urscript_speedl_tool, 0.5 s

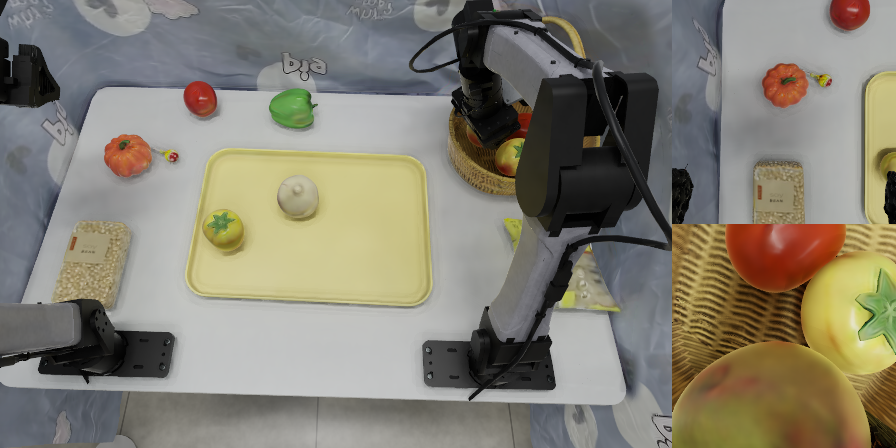R 273 632 484, 36 93 11, 38 -4 -92, 66. L -395 409 375, 0 89 46, 100 2 -4, 94. Camera 724, 0 90 43, 100 0 0

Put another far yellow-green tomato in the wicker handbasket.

speedl(in_tool([0.003, -0.002, 0.040, -0.01, 0.00, 0.07]), a=5) # right
rq_move(91) # right
speedl(in_tool([0.000, 0.000, 0.000, 0.00, 0.00, 0.00]), a=5) # left
rq_move(0) # left
